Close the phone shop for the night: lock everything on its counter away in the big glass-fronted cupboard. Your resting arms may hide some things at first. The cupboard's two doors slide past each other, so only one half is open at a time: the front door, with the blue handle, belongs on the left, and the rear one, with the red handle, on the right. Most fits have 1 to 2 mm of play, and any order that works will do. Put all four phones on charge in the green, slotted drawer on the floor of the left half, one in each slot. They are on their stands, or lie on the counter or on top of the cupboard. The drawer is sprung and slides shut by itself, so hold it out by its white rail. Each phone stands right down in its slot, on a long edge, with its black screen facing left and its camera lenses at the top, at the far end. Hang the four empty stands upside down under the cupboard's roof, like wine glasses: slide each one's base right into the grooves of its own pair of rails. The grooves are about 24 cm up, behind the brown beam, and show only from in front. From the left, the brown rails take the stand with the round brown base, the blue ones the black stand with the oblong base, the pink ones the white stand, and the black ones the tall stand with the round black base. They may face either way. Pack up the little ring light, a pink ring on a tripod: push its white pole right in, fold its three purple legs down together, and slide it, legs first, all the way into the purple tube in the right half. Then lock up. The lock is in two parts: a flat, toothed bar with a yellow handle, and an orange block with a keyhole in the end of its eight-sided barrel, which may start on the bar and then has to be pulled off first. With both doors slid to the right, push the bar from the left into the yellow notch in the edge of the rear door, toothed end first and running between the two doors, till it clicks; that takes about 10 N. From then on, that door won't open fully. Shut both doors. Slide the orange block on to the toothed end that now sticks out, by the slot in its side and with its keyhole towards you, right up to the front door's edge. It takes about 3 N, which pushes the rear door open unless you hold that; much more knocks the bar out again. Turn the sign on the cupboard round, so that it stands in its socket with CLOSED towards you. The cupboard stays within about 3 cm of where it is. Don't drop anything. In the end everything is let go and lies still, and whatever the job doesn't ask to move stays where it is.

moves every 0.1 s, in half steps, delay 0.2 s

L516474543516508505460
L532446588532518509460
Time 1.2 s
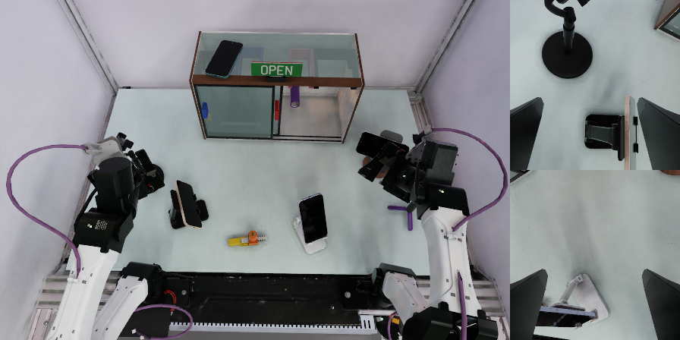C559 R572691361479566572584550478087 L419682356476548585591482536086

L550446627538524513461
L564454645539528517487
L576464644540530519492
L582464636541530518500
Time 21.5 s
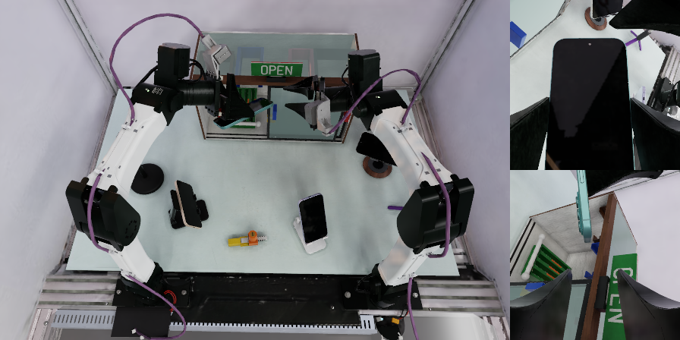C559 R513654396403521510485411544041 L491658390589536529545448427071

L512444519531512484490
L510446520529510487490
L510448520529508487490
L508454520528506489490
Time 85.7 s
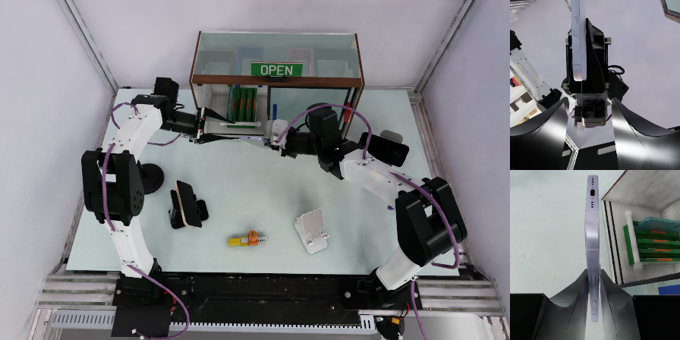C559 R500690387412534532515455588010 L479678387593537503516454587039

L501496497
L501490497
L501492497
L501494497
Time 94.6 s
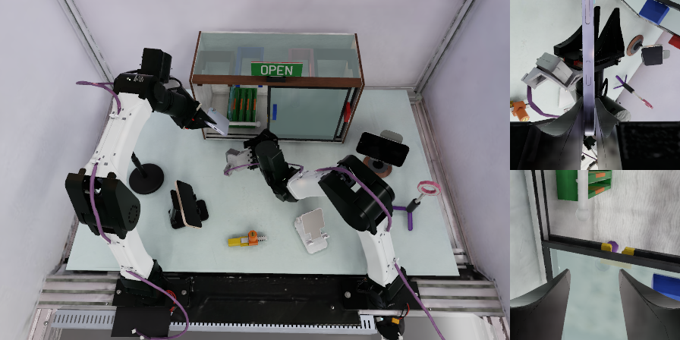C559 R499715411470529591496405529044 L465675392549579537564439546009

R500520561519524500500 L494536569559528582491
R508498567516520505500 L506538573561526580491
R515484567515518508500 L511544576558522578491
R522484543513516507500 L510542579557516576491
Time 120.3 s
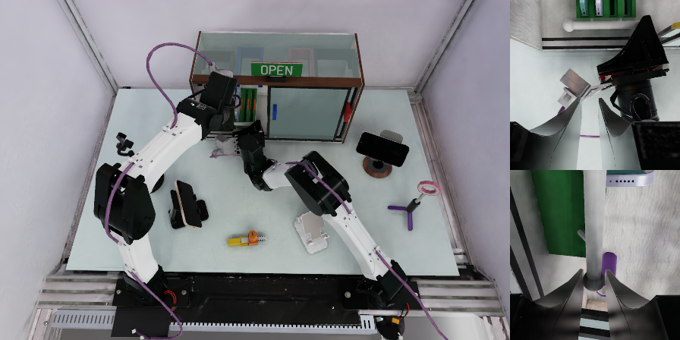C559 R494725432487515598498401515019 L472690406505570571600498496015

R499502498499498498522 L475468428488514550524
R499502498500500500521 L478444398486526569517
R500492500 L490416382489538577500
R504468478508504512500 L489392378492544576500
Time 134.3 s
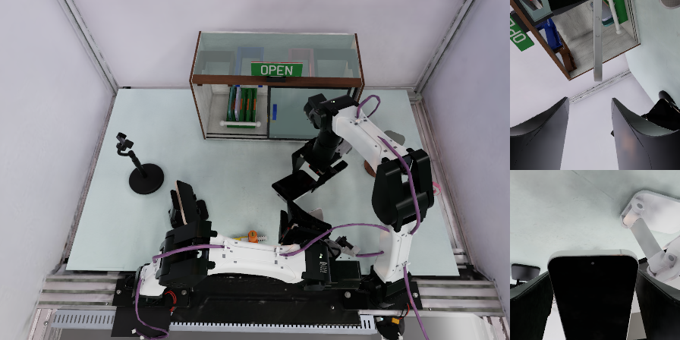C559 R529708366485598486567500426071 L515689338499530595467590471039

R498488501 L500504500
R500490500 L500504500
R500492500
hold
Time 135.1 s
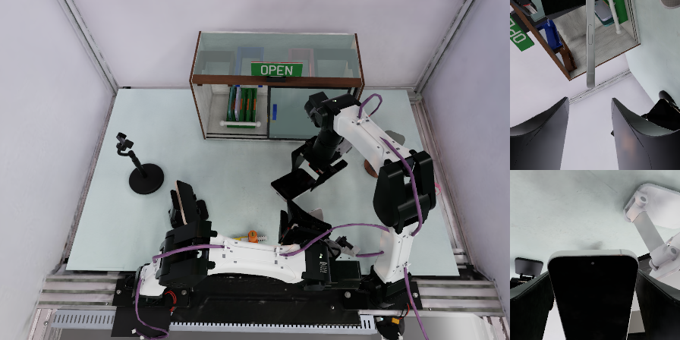C559 R528706366483598487567502425071 L515689338499530595466590471039

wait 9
L503504510501498502500
L507508517
L506510525
L507508529501498502500
L509506529
L508506527
L508506518
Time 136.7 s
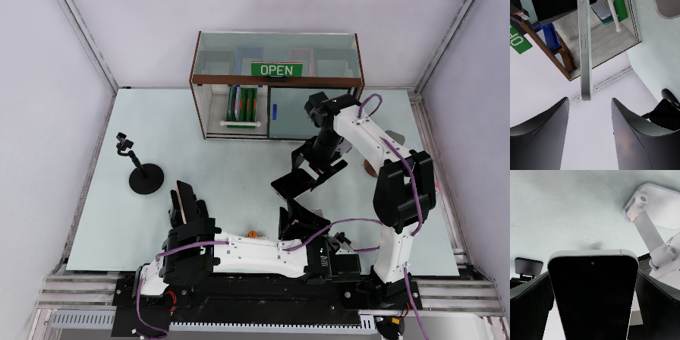C559 R528706366483598487567502425071 L515691342496530595463588470039

L507502517502502493500
L509498514501502491500
L507496517501502491500
L506490519501502489500
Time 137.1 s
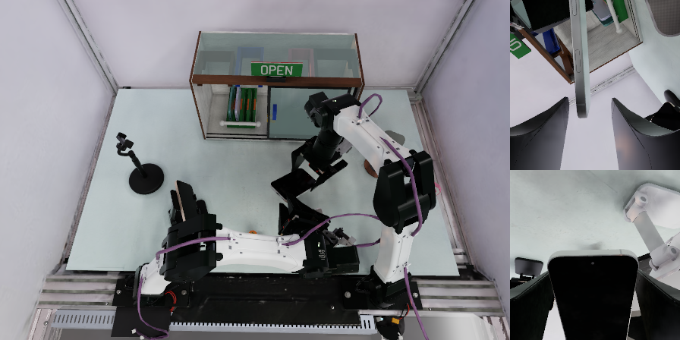C559 R528706366483598487567502425071 L515694345495530595461587470039

L506488519501502489500
L505486517500502487500
L506480513502502485500
L506476506502502485500
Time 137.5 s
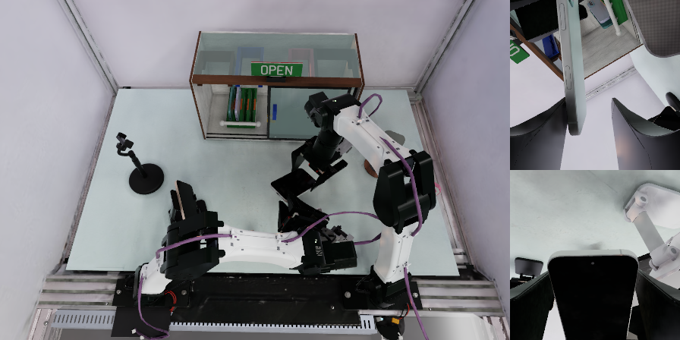C559 R528706366483598487567502425071 L515696348494530595459586471039

L507474502502502485500
L504472501502502485500
L504472499502502485500
L502472499500502485460
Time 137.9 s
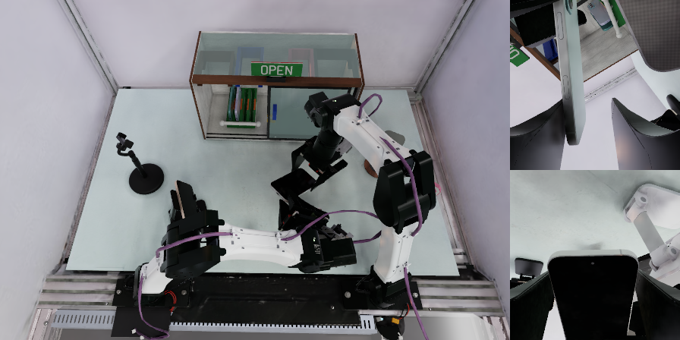C559 R528706366483598487567502425071 L515697350495530595459586471039

L502472499500500485460
L502480499501500489475
R503502501 L501494497501500496491
R501504504 L502494499501500497491
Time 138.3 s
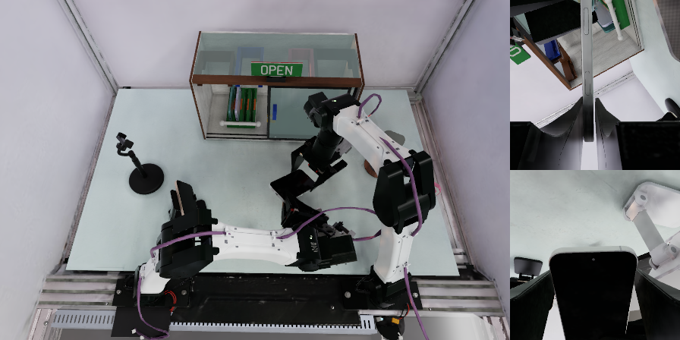C559 R528706365483598487567501425071 L516694350497530595463588471009

R501504504 L502496499501500497491
R501504504 L502496499
R503504501 L502496499
L502496499
L502496499
L502496499
L502496499
L502496499
L500496500
L500496500
L500496500
L500496500
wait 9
L500496500
L500496500
L500496500
L500496500
R498500501500500500516 L500496500
R498500501500500500516 L500496500
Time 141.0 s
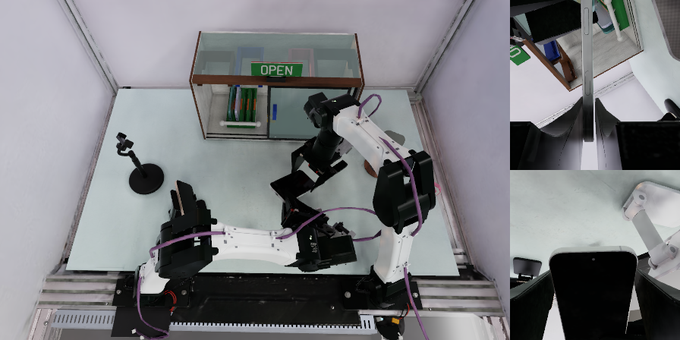C559 R528706365483598486567501425071 L516694350497530595463588471009

R499500503500500500516 L500496500
hold
R503498495 L498510501500500508491
R501496496 L498512501501500510491
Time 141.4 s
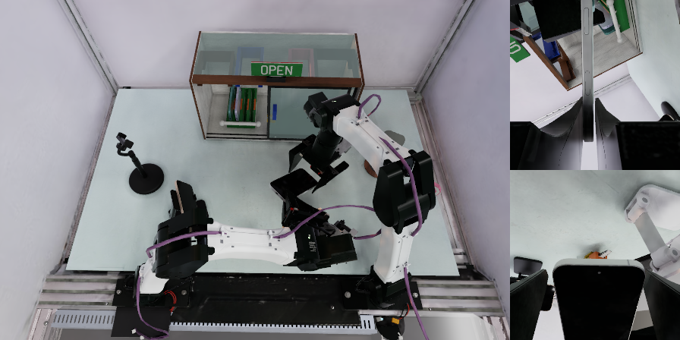C559 R528707366483598487568503426086 L516692350498530595468590471009

R501496496 L499510503501500510491
R501496497 L498510501500500508491
R501496497 L498510501500500508491
R508480493495502497500 L498510501500500508491
R515462487492500496500 L498510501500500508491
R518442490492500496500 L500510500500500508491
R518428498 L500508500500500506491
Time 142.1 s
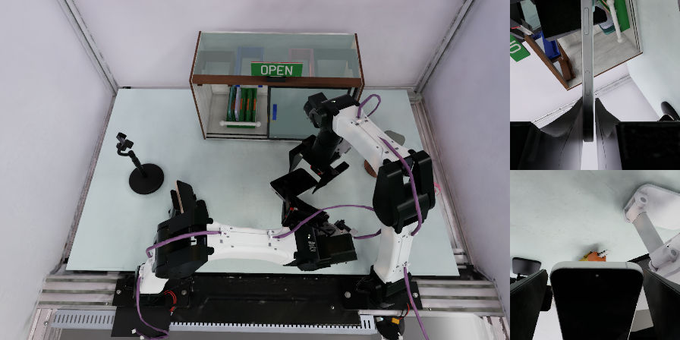C559 R528706365483598486568501426086 L516692350498530595467590471009

R528428514507496496500 L476514512494492481491
R535432525517490495500 L453516523490486455491
R562460543533482492460 L418510538488476435491
R584486562544476488460 L392494551485470419491
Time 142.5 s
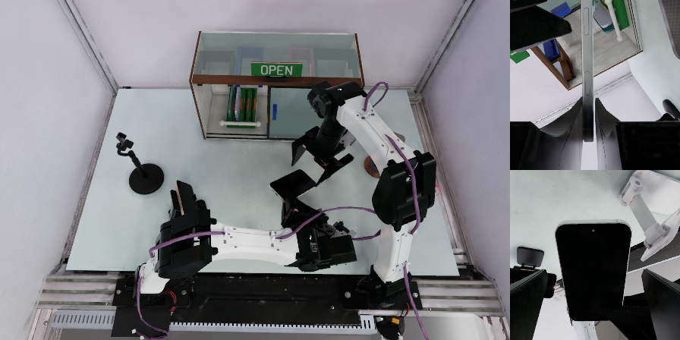C559 R529696367483598487567502426086 L515695350497530595466589471009

R585512557553458483470 L402476556485468406491
R573522546561444481500 L420474552483468400491
R544528541562428478500 L442488550482470403491
R525528547562422476500 L454502548481472407491
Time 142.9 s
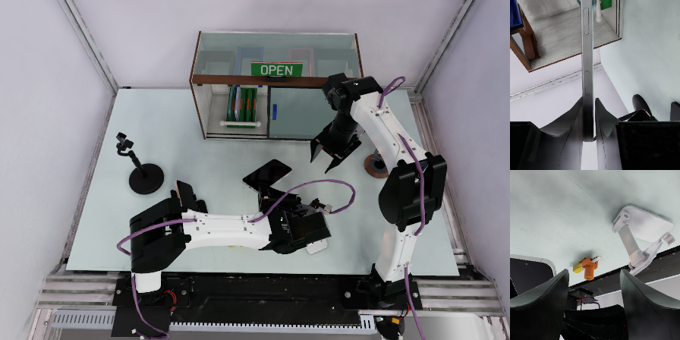C559 R540697372489599498574507433046 L497694358489534593495594465009

R511530562561420475500 L462502547480474410491
R506532567560418471500 L469496549480476410491
R502528573561420468500 L475492546478476409491
R499522576563420466500 L478494545474474410491
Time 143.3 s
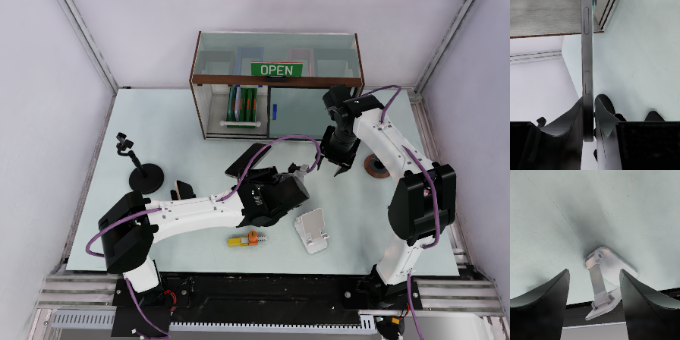C559 R545705373497599515593509463045 L485692367485543589534587464009

R492514580562422464500 L494498548471472408491
R488510583562424464500 L509496554470470405491
R483504587559426461500 L524484564473468400491
R481502586559430461500 L537480570475466399491
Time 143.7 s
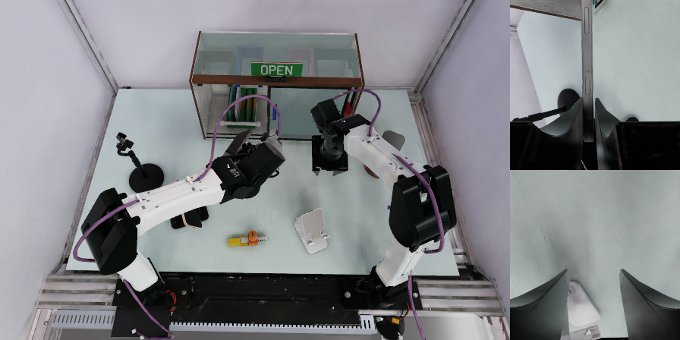C559 R545714378502595532600498502045 L475692376485556581566567466009

R475492587558432459500 L548488586478466402491
R473488586558436459500 L555494596478466404491
R471480587558440457500 L542504608485470419491
R468474585559442454500 L529510619493472431491
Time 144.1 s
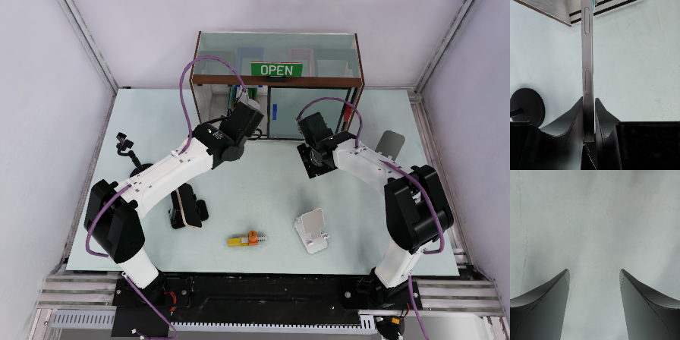C559 R543720384504587549591477534045 L473689389490567574592534482009

R465470582558446452500 L530502581498484448491
R462468579558450450500 L537492545503496461491
R457460576559454448500 L547476517506504467491
R454450573561456447500 L554466512509510470491
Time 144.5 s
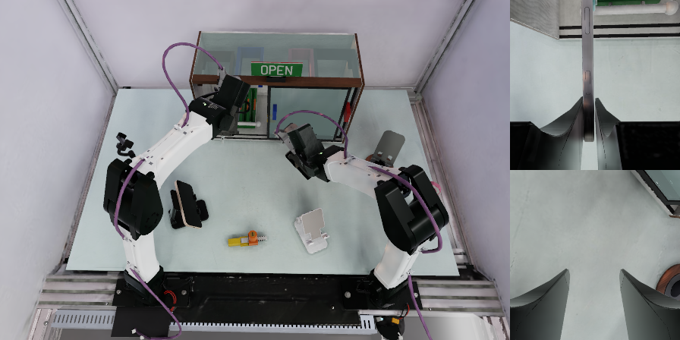C559 R538722391503575566571452552045 L470694405490573568599513500009

R450442568561460447500 L552464511508510472491
R447434565564464449500 L550464512509510474491
R438420563566470450500 L546466513509510476491
R429408562571474453500 L538474509509508481491
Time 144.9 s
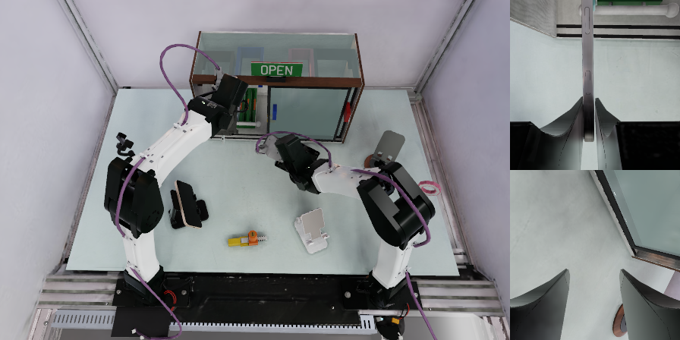C559 R532721398502560580541427554045 L470695405493574567600509501009

R419414555568478456500 L526484504504506486491
R411422549565480461500 L515486502503504491491
R394444550559478473500 L504488501
R376454553555476487500 L501490502
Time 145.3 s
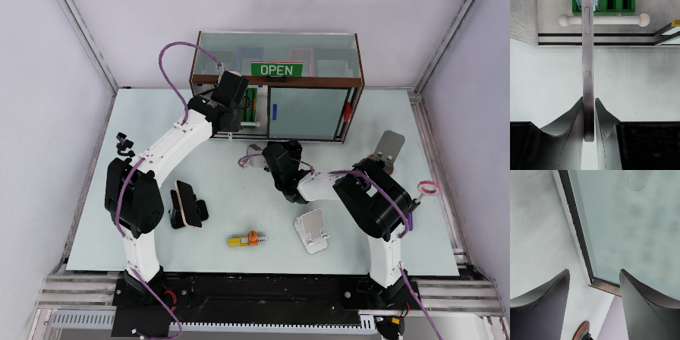C559 R521719404500541591510409540045 L475692406501572569600501498009

R378462559547476502500 L496490501
R388468558541478510500 L494492500
R415480562529484512500 L494492500
R432490565518488511500 L494492500
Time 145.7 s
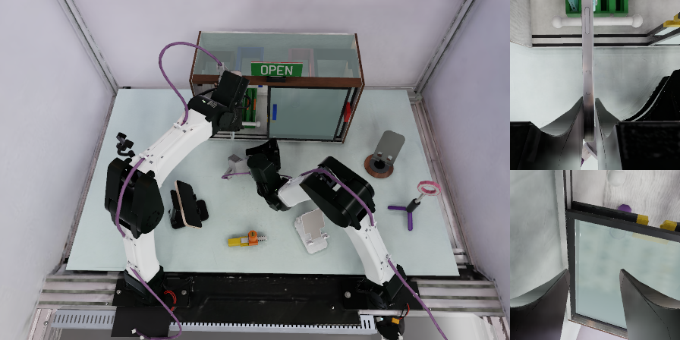C559 R506724410492527596492404527045 L476692407503572569600499497009

R457480564516494512500 L496496499
R475468560517500514500 L496500499
R492462547516502512500 L496502499
R496462533514502510500 L496502501
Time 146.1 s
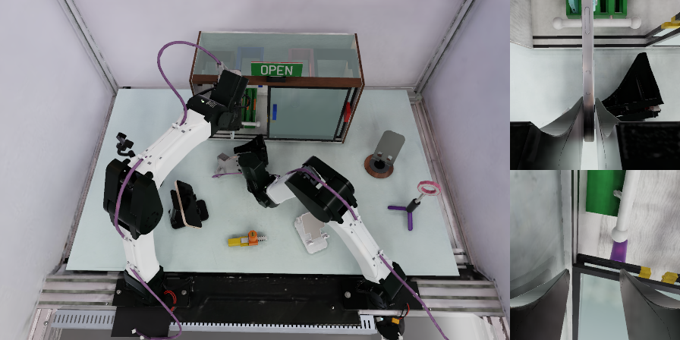C559 R496728418486522596492403521045 L476691406503571570600499497009

R495464518511500509500 L496504501
R489464512511498509500 L496504501
R489464512511498509500 L496504499
R489464512511498509500 L497502499
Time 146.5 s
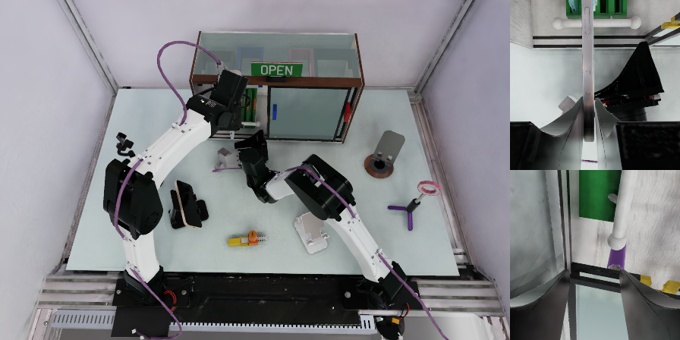C559 R497728421488521597493402520045 L476691406503571570600499497009

R488466510511498509500
R492470509509498510500
R495478506509500508500 L496502501
R499488503506500505500 L496502501
R501492502 L497502499
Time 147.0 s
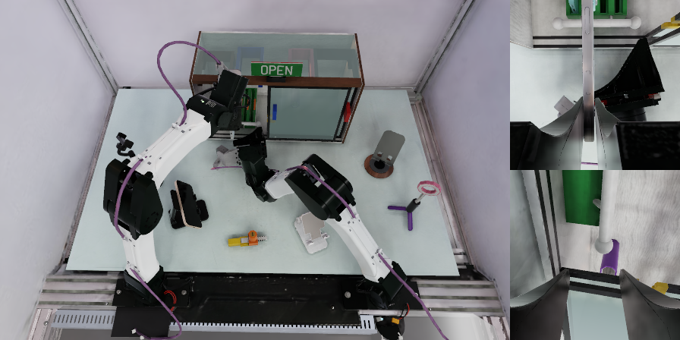C559 R496725422486517598495402517045 L476691406503571570600499497009

hold
hold
R502504499
R502504499
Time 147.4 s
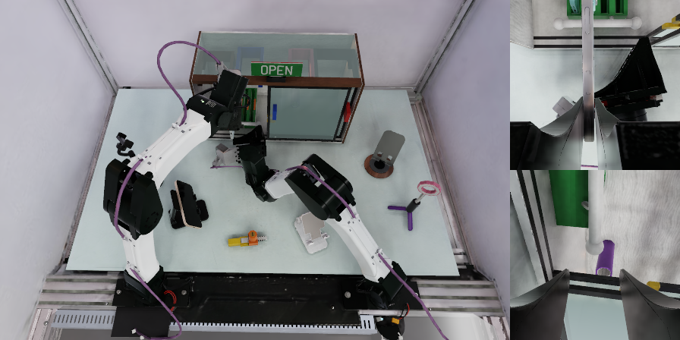C559 R495723423486515598497401514045 L476691407503571570600499497009

R502504499
R502504499
R502504499
R502504499
R502504499
R500504500
R500504500
R500504500
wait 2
R499504509
R498506520
R496506528
R495506531
R494506529
R493508523
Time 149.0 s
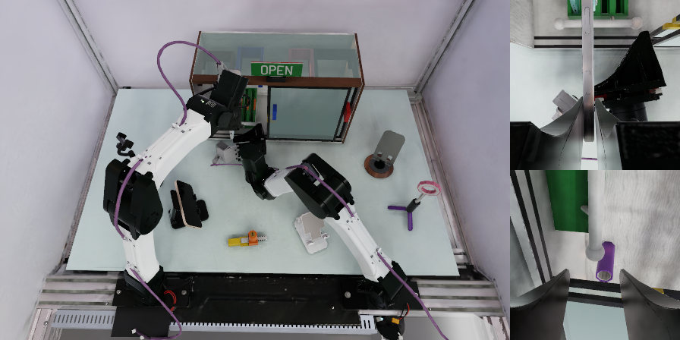C559 R496724426487514598498401514045 L476691407503571570600499497009

R493508519
R493508517
R493508517
R493506519
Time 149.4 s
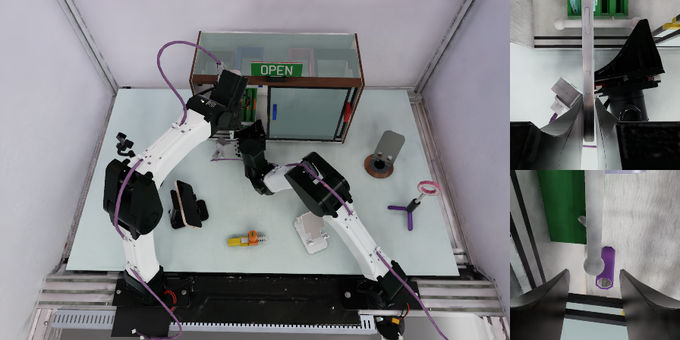C559 R495724430487514598498401514045 L476691407503571570600499497009

R496506514
R497506509
R497504503
R496504501
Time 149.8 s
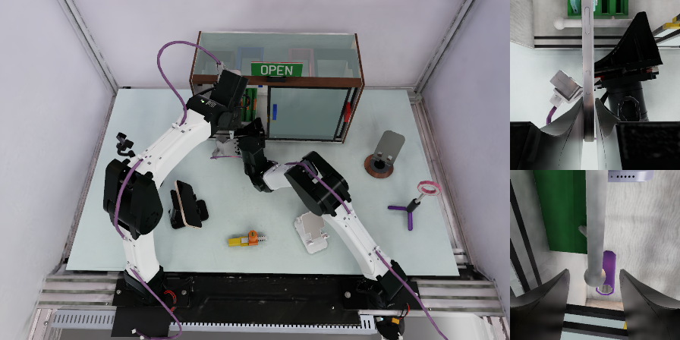C559 R495725432487514598498401514045 L476691406503571570600499497009

R496502499
R496502499
R496502501
hold
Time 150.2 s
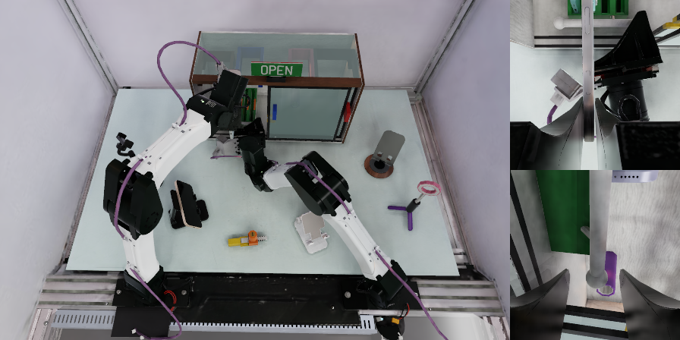C559 R495725432487515598497401514045 L476691406503571570600499497009

hold
hold
hold
R499502498498500501460
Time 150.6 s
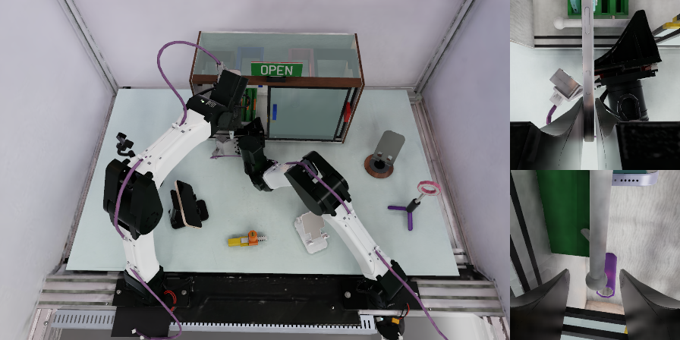C559 R494725433486515598497401515045 L476691406503571570600499497009

R499500498498500501460
R499500498498500501469
R499506498497500499482
R499506498497500499482
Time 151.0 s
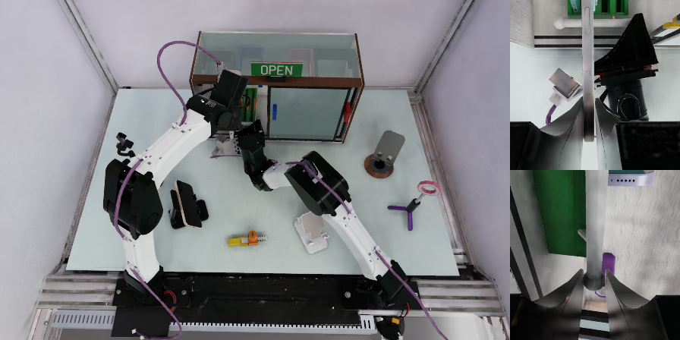C559 R494725433487514598497401514019 L476691406503571570600499497009

R499506498497500499482
R499506498
R499506498
R499506498
R501506497
R502506499
R502506499
R502506499
R499506498
R500506487
R500506475
R502506451
R502506426
R502506405
R502506399
R503504396 L517522507
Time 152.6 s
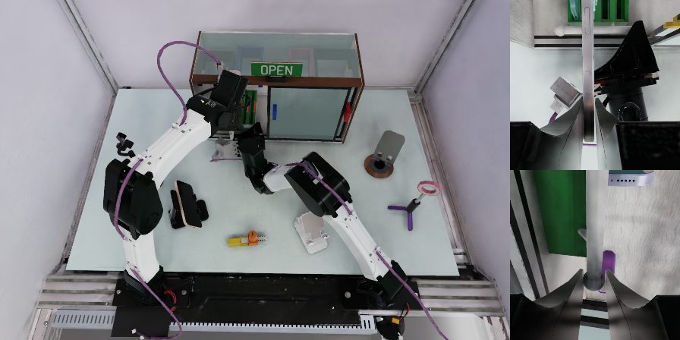C559 R494725428485515598497401514019 L476691406502572570600499497009

R503504396 L532542515
R504504419 L530542516
R504504425 L533554519
R503504430 L529562518
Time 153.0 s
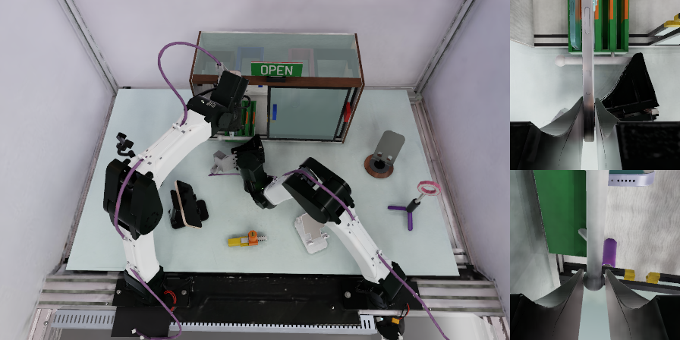C559 R494725416485515598497401515019 L476691406502572570600499497009

R503504428 L523566520
R504504440 L521554519
R504504446 L521548519
R504502453 L518542517
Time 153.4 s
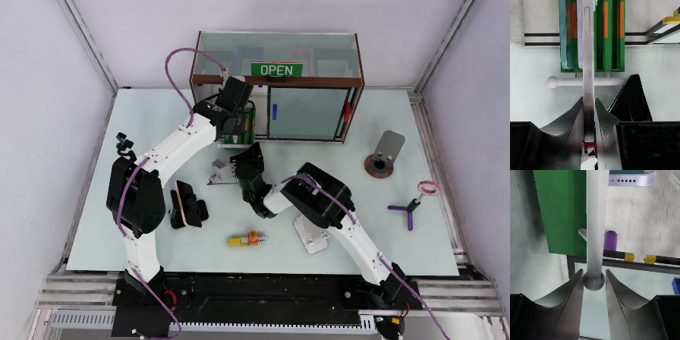C559 R493724408486515598496401515019 L478697407503572569600500497009

R504502453 L517542515
R504502453 L515542514
R505502455 L515540514
R505502456 L515540514
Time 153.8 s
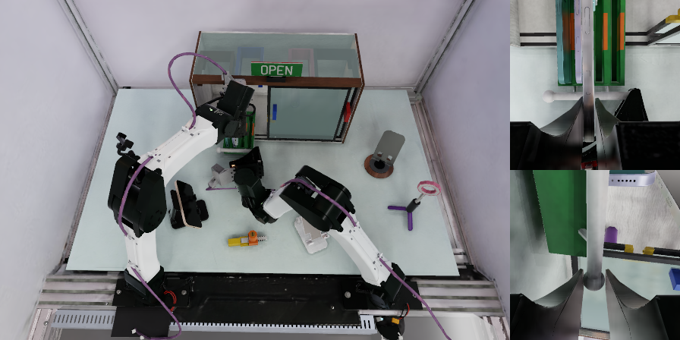C559 R493724404486515598496401515019 L479700407503572570600499497009

R505502456 L515540514
R504502461 L515540514
R506502467 L515536514
R506502471 L515532514
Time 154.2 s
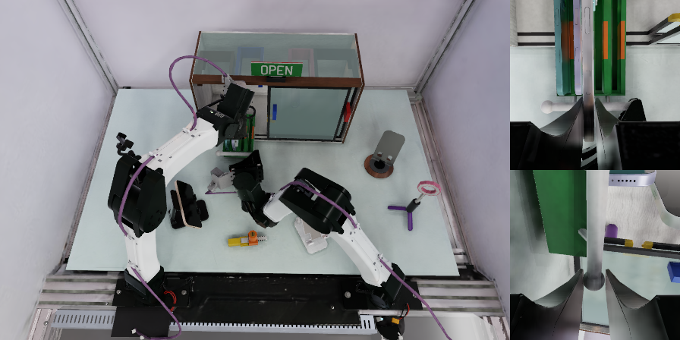C559 R493724401486515598496401515019 L479702407503572570600499497009

R505502475 L514530512
R505502475 L514530510
R505502477 L513528508
R505502477 L508516506
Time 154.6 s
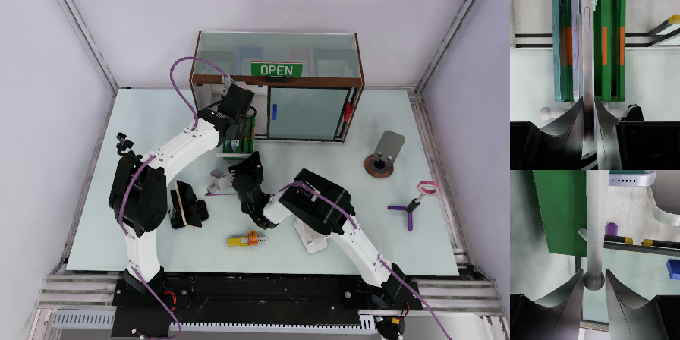C559 R493724400487515598496401515019 L479703408503571570600499497009

R506502479 L503502503
R506502486 L499494503
R505502488 L498494501
R506502494 L498496501
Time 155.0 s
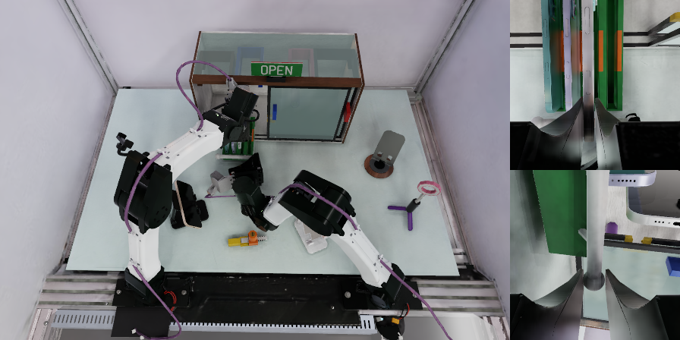C559 R493724399486515598496401515019 L481707409502572569600500497009

R507502496 L497496499
R505502496 L497496499
R505502496 L497496499
R505502496 L499496498
R505502496 L497496499
R506502498 L497496499
R506502498
R506502498 L497496499
R506502498
R505502496
R506502498
R506502498
R506502498
R506502498
R506502498
R506502498 L501504497
R505502496 L502512499
R506502498 L502512499
R506502498 L503512501
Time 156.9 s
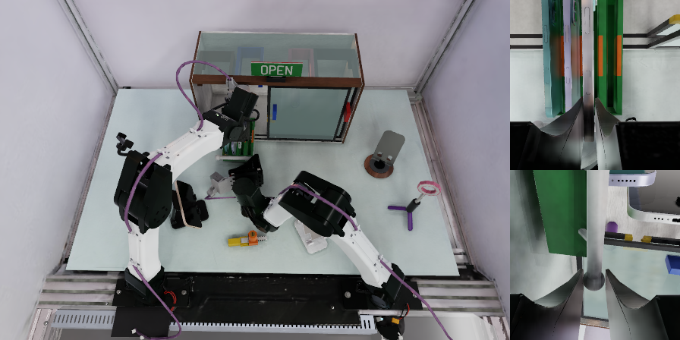C559 R493724398486515598496401515019 L481707409502572570600500497009

R506502498 L506512506
R505502496 L506510506
R506502498 L509512508
R506502498 L509514510505502496491
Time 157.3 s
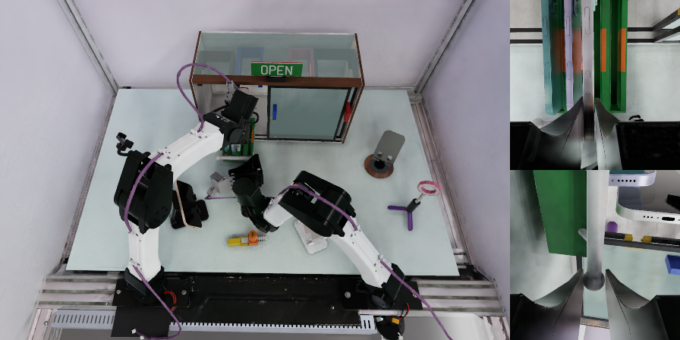C559 R493724398486515598496401515019 L480709408502573568600501497009

R506502498 L509514510505502496491
R506502498 L509510510505502496491
R506502498 L510504512
R506502498 L512500511505502496491
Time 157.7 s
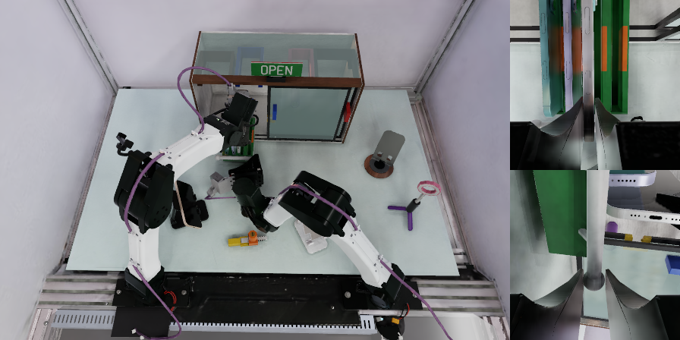C559 R493724398486515598496401515019 L480711407502573569600500497009

R505502496 L509500510
R506502498 L509500508
R506502498 L509502508
R506502498 L508502506
